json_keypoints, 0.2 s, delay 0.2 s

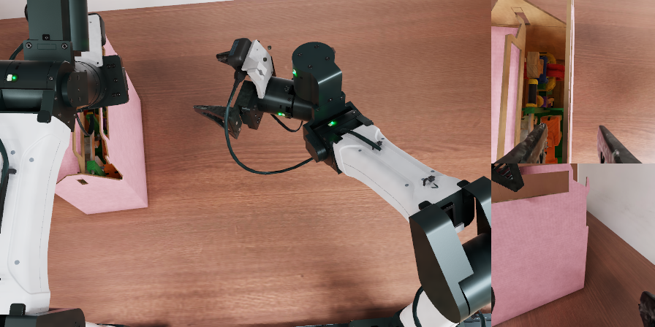R 410 57 248, 38 90 -19, 92 -39 -2, 96. L 400 223 290, 52 3 -86, 7 -100 1, 30. Camera 38 20 909, 33 -1 -94, -7 -100 -1
{"right": {"points": [363.8, -51.3, 270.7, 356.3, 80.1, 248.8, 463.2, 34.2, 246.3]}, "left": {"points": [338.4, 219.6, 392.9, 402.0, 198.2, 290.3, 398.4, 248.3, 289.9]}}

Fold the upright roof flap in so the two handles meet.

{"right": {"points": [363.8, -51.1, 270.6, 356.1, 80.3, 248.8, 463.2, 34.4, 246.3]}, "left": {"points": [337.1, 220.8, 394.6, 401.2, 198.9, 292.5, 397.7, 248.6, 291.8]}}
